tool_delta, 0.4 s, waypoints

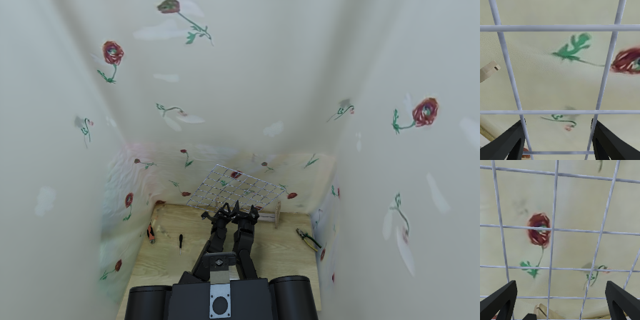R 12 952 551, 4 6 100, 90 44 -6, 76. L -95 1064 605, 12 9 99, 51 -86 1, 55. Camera 1347, -1 75 66, 100 1 0

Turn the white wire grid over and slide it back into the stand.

R518472498502505505501 L504509501497501499459
